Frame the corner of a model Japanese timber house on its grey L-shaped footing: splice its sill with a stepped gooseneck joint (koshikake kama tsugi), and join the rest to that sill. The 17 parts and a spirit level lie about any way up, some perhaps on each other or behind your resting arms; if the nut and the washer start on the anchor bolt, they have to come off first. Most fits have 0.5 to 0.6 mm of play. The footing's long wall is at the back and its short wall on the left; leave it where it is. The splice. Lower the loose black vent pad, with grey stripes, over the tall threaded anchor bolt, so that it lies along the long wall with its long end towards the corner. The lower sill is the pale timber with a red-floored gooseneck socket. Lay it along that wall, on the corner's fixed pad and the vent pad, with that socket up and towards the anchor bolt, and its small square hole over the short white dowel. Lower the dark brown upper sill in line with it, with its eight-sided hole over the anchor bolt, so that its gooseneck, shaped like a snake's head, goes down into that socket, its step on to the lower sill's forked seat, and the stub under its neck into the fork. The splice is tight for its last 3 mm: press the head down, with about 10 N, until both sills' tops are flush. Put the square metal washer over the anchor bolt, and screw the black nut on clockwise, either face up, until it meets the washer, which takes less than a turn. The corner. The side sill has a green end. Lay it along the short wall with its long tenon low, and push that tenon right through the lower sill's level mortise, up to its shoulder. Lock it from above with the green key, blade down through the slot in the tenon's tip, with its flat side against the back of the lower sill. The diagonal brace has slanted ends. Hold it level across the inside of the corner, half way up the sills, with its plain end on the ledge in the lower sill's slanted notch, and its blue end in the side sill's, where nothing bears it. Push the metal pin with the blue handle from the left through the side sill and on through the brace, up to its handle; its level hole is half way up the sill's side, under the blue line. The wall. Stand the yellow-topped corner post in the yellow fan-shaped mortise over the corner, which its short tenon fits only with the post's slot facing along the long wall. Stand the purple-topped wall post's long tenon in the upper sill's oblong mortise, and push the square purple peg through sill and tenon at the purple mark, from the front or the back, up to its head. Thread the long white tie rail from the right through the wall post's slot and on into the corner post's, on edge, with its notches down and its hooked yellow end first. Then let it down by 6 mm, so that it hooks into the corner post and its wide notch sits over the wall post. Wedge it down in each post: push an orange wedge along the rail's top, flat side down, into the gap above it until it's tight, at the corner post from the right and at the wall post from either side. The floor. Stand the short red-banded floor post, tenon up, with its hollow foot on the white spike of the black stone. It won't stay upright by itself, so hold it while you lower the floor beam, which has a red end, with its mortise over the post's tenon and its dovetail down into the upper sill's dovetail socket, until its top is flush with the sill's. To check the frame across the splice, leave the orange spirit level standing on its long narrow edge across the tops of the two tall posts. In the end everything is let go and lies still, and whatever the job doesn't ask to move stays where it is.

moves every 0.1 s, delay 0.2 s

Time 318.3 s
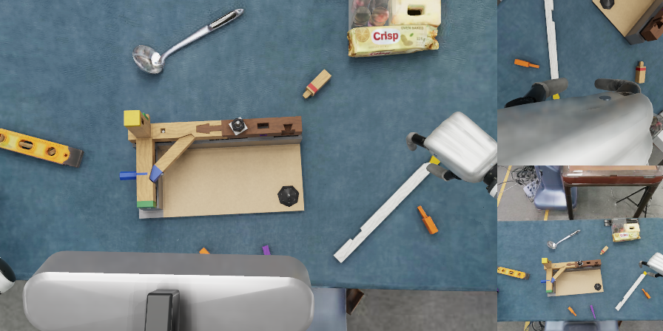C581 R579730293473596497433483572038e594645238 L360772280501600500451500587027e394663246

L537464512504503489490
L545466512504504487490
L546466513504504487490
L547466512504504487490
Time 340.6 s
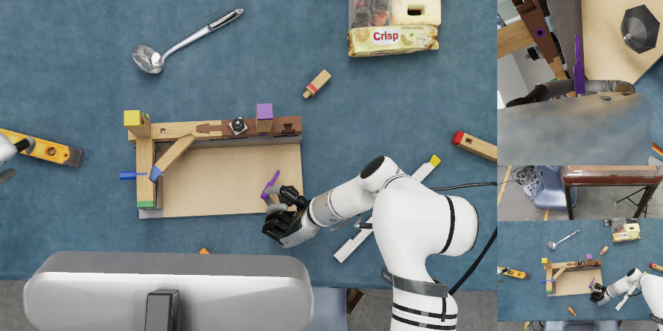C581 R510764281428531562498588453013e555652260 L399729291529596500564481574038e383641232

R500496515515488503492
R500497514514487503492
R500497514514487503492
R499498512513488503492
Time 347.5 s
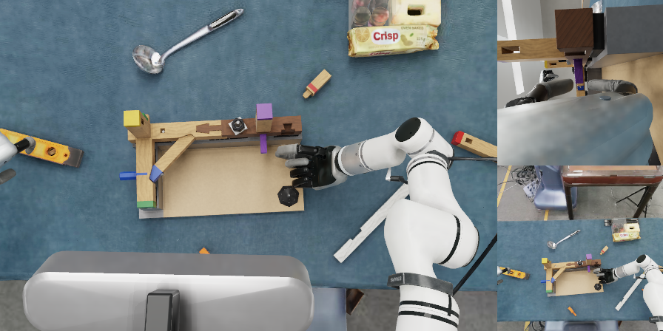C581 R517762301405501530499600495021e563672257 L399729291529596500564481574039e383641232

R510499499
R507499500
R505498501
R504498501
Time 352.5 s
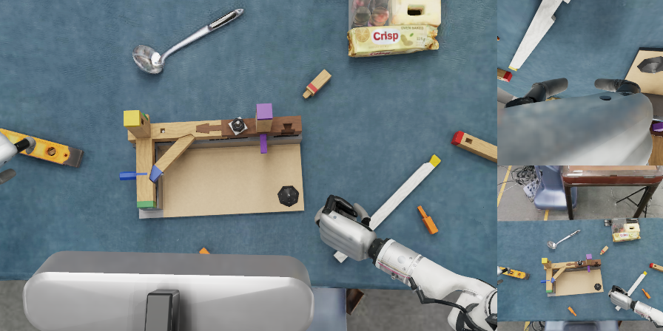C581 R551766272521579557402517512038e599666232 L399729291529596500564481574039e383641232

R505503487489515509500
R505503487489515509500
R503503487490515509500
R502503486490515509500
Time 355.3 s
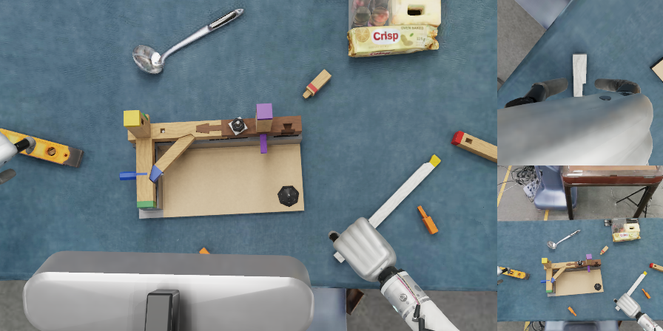C581 R554770252501600500430500572038e605669220 L399729291529596500564481574039e383641232

R500509500
R500516500
R500517499
R500514500
R500511500
R500508501
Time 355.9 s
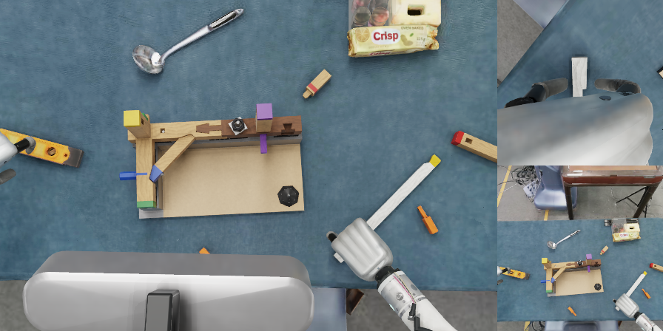C581 R554776252501600500430501572038e604673220 L399729291529596500564481574039e383641232

R500507500
R500507500
R500507500
R500505500499500500486
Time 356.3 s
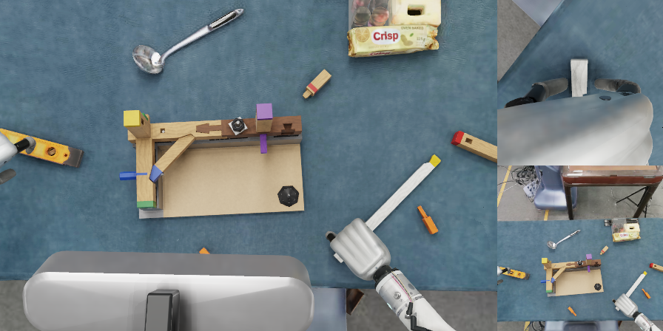C581 R554779252501600500430501572038e603676219 L399729291529596500564481574039e383641232

R500504500499500500486
R500503500500500500486
R500502500500500500494
R500501500500500500479
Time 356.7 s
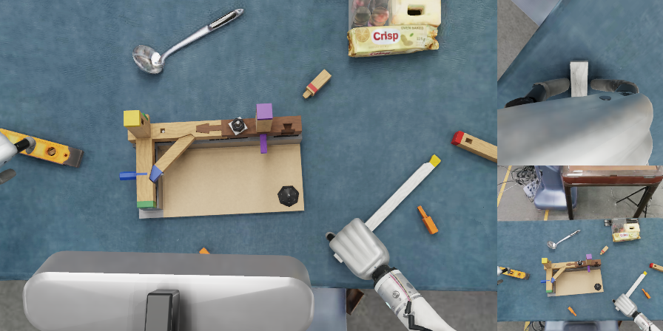C581 R553781252501600499430501572027e602678219 L399729291529596500564481574039e383641232

R500500500500500500481
R500500500500500500483
R500500500500500500483
R500500500500500500483
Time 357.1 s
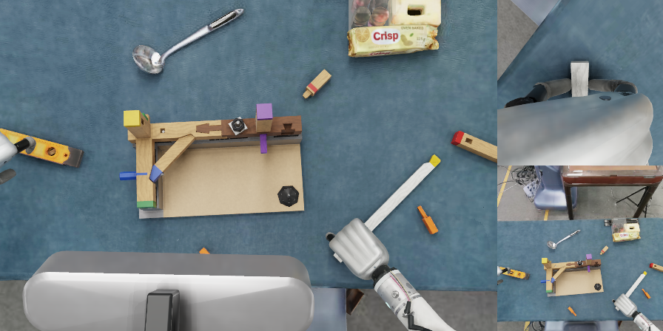C581 R553782252501600499430501572022e602678220 L399729291529596500564481574039e383641232

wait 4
R500493500
R500485500
R504476503501499498490
R507471505502497497490
R509477509503493493490
R512484514505489488490
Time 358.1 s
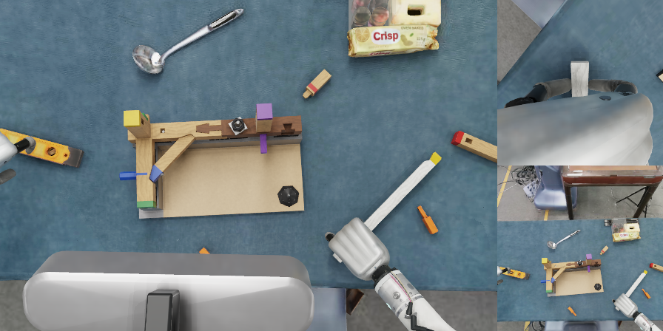C581 R553775253501600500429501571022e603673221 L399729291529596500564481574039e383641232

R512489516506488486490
R513490517506487486490
R513491516505487486490
R514491517506487486490
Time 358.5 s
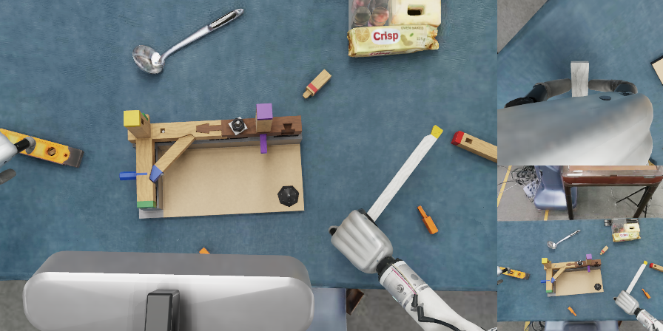C581 R556769259517598510419509558022e603663226 L399729291529596500564481574039e383641232

R513491516506487486490
R514491517507487486490
R513491517507488486490
R514492517506487485490
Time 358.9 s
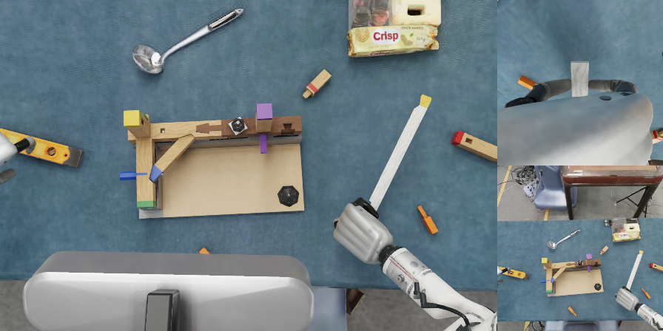C581 R559766265531593522412519544022e601658230 L399729291529596500564481574039e383641232

R514492516506488486490
R514491517507488486490
R515491517507488486490
R515491518507487485490
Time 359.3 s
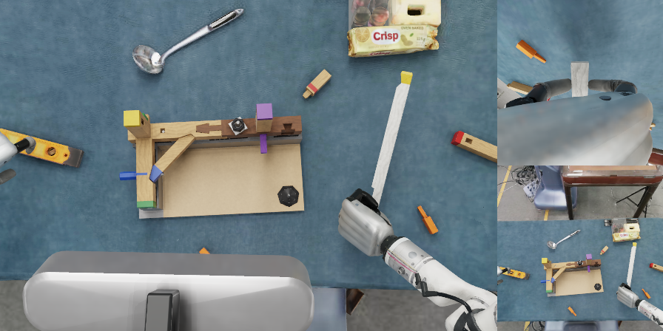C581 R564763272543581539410534529022e598653234 L399729291529596500564481574039e383641232

R515491517507487485490
R514491517506488485490
R515492517507489485490
R515492518507489486490
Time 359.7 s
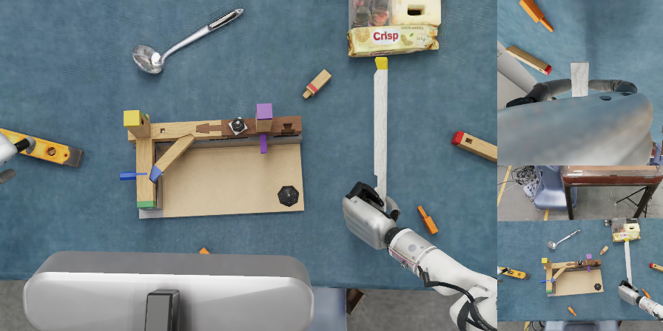C581 R568760279549567555415549516022e596649237 L399729291529596500564481574039e383641232

R516493516507489486490
R516492517508488485490
R516493516508489485490
R516492517508490485490
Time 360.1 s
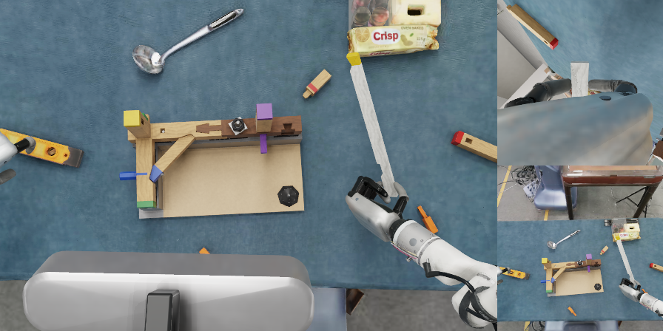C581 R571758285550553569422562509022e594647238 L399729291529596500564481574039e383641232

R515494516507490485490
R515495515508490486490
R516498514509491486490
R515502512510492486490
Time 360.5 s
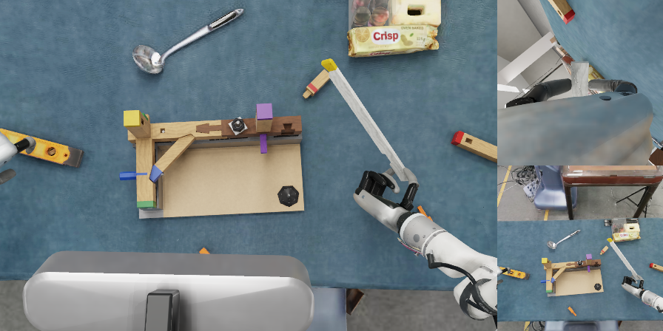C581 R577755292546530584438578506022e593648239 L399729291529596500564481574039e383641232

R516503511510493487490
R516503510510493487490
R516503511510493486490
R516503511509494486490
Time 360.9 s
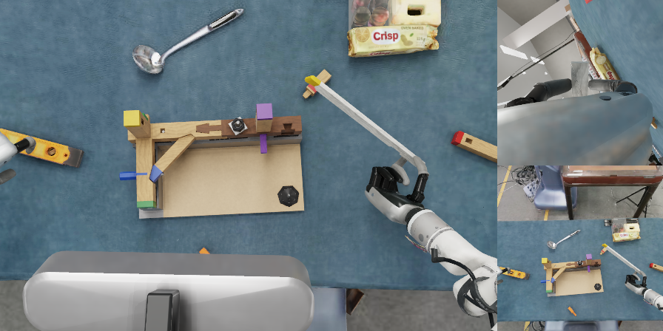C581 R583755298538508592454588511022e594653239 L399729291529596500564481574039e383641232

R516503511510494485490
R516502511510494485490
R511497512505493487490
R507489515502492487490
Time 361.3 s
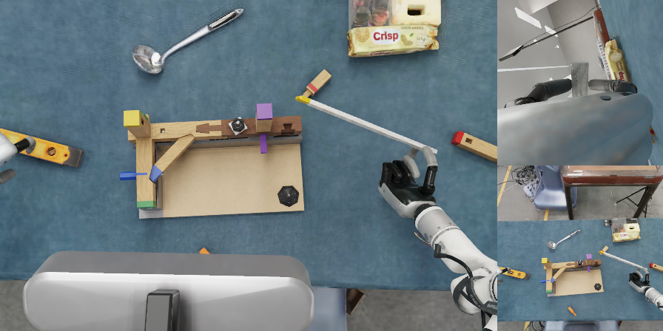C581 R588756303528487595472594521022e593659240 L399729291529596500564481574039e383641232

R501477519497489487490
R500469522492489487490
R496464523491487487490
R496465522490487487490
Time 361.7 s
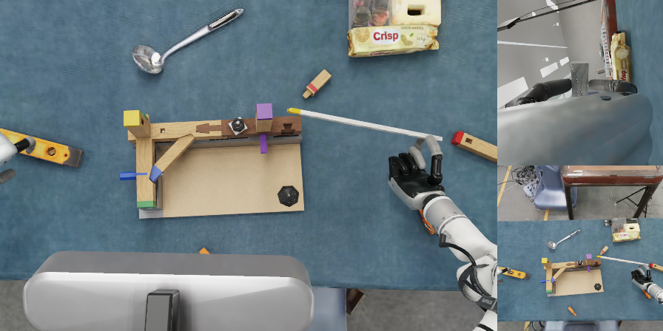C581 R588752308514487598483597515022e590655243 L399729291529596500564481574040e383641232

R499473516493490489490
R500480512498493492490
R502489505498496496490
R503490505499497497490
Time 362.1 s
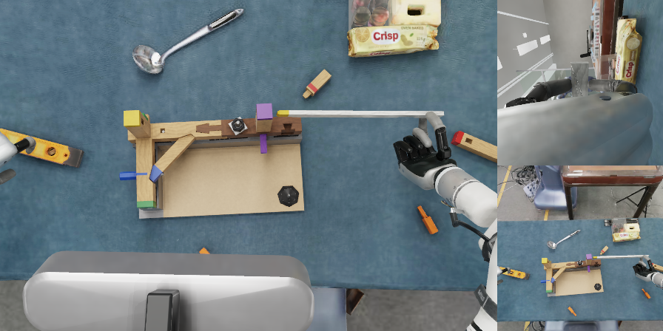C581 R585741315498499600496600501022e582638247 L399729291529596500564481574040e383641232

R503491505500498497490
R503493504
R504495502
R504496501
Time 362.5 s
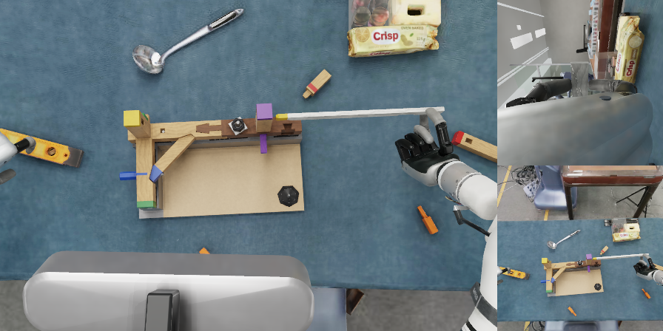C581 R585739316495501600499600499022e579636248 L399729291529596500564481574040e383641232

R504496501
R504496502
R503497501
R502498501
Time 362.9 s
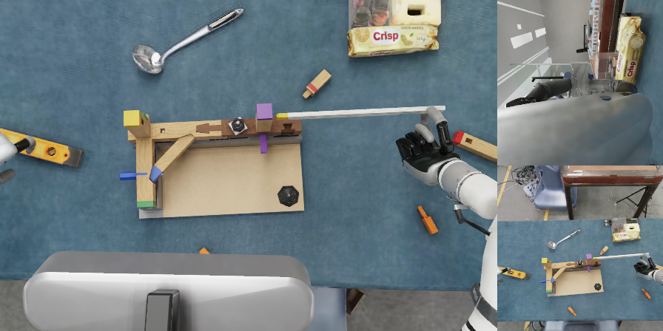C581 R585739316495500600499600500022e579636248 L399729291529596500564481574040e383641232

hold
hold
hold
hold
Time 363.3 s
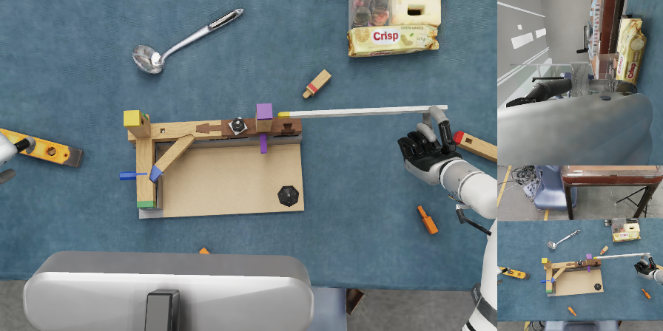C581 R586738317496500600499600500022e579636248 L399729291529596500564481574040e383641232

R498498502
R497497504499499500490
R497498504
R496500502
R494502499
R494503498
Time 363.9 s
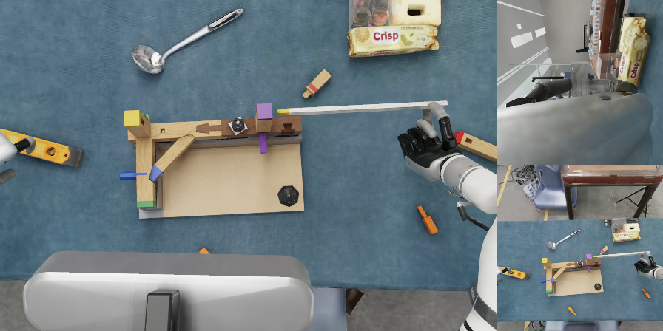C581 R585737318495500600500600500022e578635248 L399729291529596500564481574040e383641232

R493502499
R493501499
R493501499
R493501500
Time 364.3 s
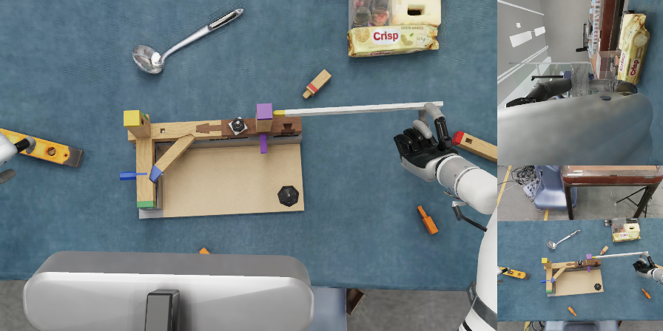C581 R583737318494501600500600499022e577635248 L399729291529596500564481574040e383641232

R492501500
R494500500
R494500499
R493500499
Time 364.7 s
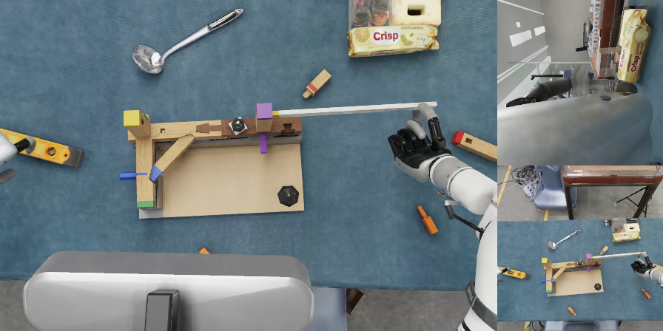C581 R580737318494501600500600499022e577634248 L399729291529596500564481574040e383641232

R493501500
R493500500
R492501499
R493501499
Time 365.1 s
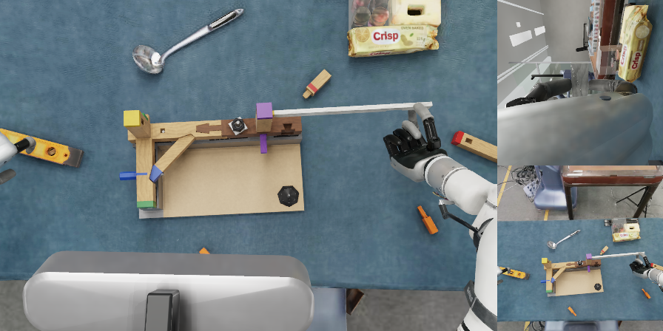C581 R578737318494501600500600499022e576633248 L399729291529596500564481574040e383641232

R494501499
R493500500
R493500500
R493500499
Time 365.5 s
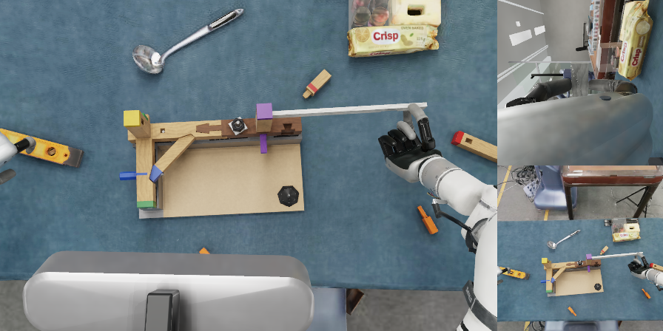C581 R576737317494501600500600499022e576633249 L399729291529596500564481574040e383641232

R492501499
R493501499
R493501499
R492501499
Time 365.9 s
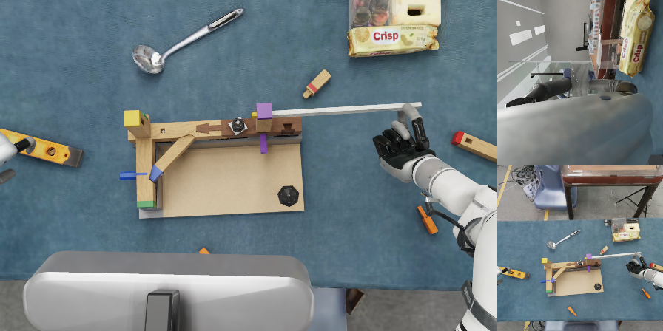C581 R573737317494500600500600500022e575632249 L399729291529596500564481574040e383641232

R492501499
R492501499
R492501499
R492501499
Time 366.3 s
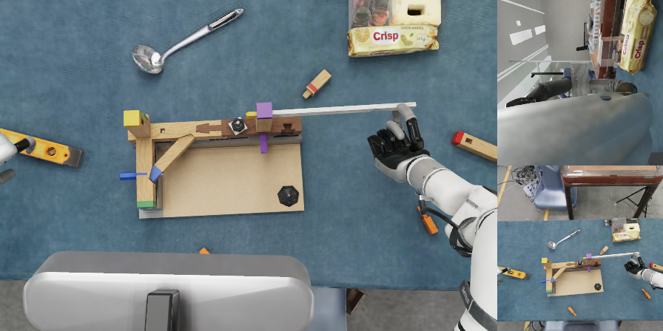C581 R571737317495500600500600500022e574632249 L399729291529596500564481574040e383641232

R492502498
R491503498
R491503498
R490504498
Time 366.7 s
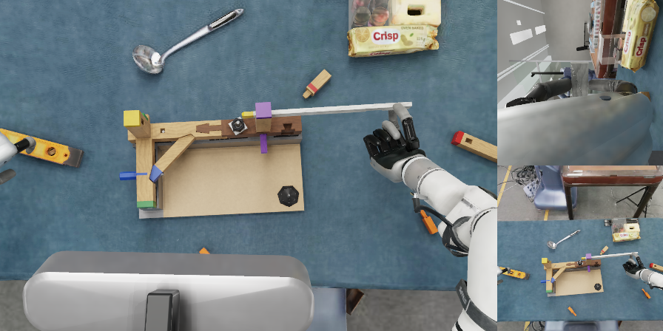C581 R569737317495500600500600500022e573631249 L399729291529596500564481574040e383641232

R488504497
R490504497
R490505497
R489504497
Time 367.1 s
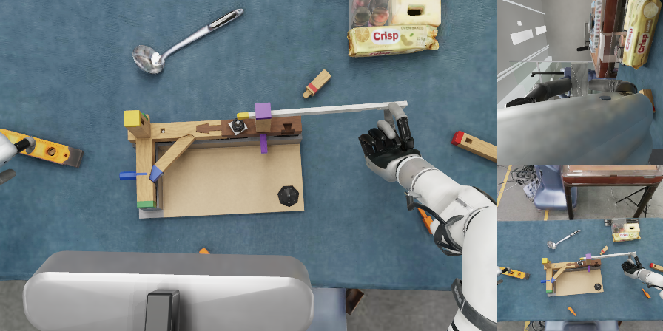C581 R566736318495500600500600500022e571631250 L399729291529596500564481574040e383641232

R490505497
R490504497
R489504497
R489504497
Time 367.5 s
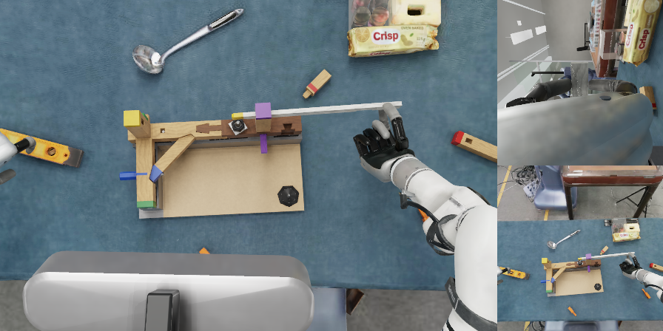C581 R564736317495500600500600500022e569631251 L399729291529596500564481574040e383641232

R490505497
R490505497
R490504497
R489504497
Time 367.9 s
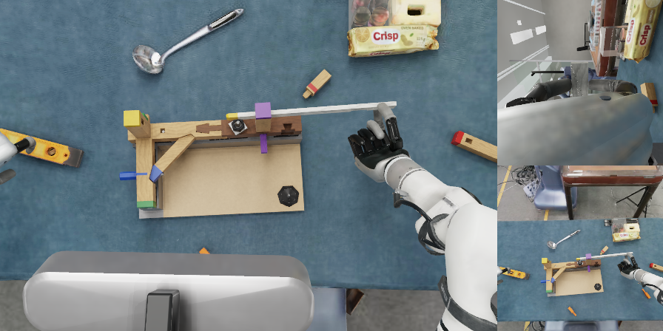C581 R561736317495500600500600500022e567630252 L399729291529596500564481574040e383641232

R489504497
R490504497
R490504496
R489504497
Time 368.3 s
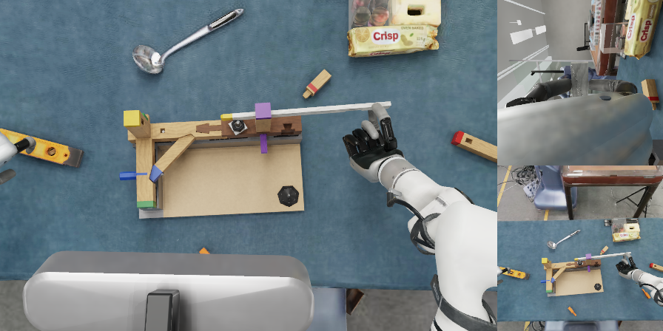C581 R559736317495500600500600500022e564630252 L399729291529596500564481574040e383641232

R489505497
R490504497
R489504496
R490504497
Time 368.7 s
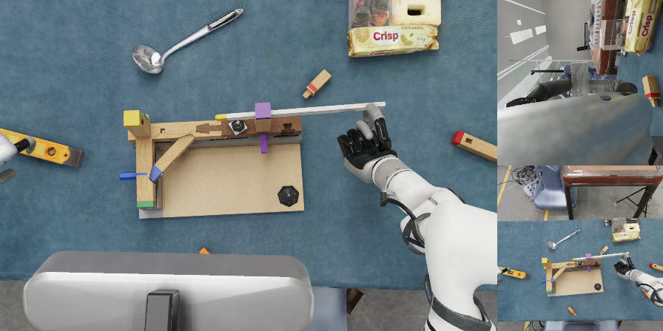C581 R556736317496500600500600500022e561630253 L399729291529596500564481574040e383641232

R491504497
R492504497
R493504497
R496504497
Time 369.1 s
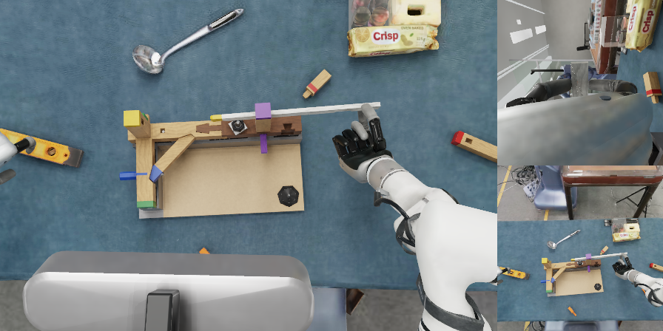C581 R554736317495500600500600500022e559630254 L399729291529596500564481574040e383641232

R497504497
R497504497
R497504497
R498503497
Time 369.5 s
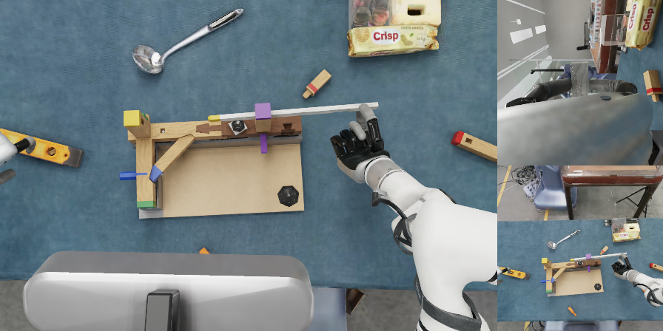C581 R553737317495500600500600500022e559630254 L399729291529596500564481574040e383641232

R499502498
hold
hold
R500501499500501500490
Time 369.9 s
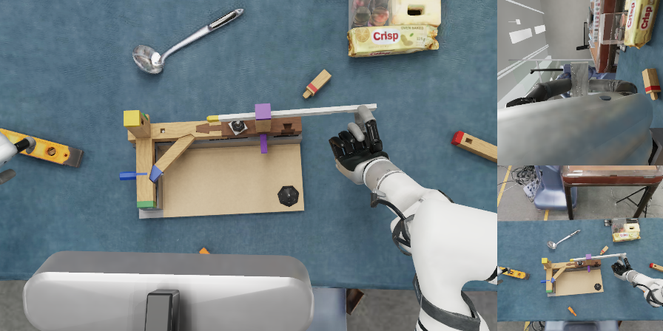C581 R553737316495500600499600499022e558630254 L399729291529596500564481574040e383641232

R500502499500502501490
R499501499
R498500499
R495500500
R494500501
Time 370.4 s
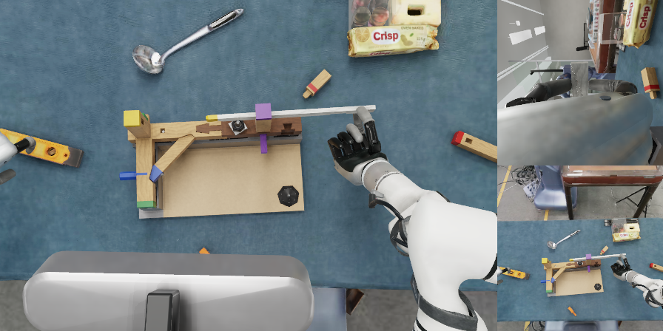C581 R552738316496501600499600499022e557631254 L399729291529596500564481574040e383641232

R495499500
R496499500
R495499501
R494499501
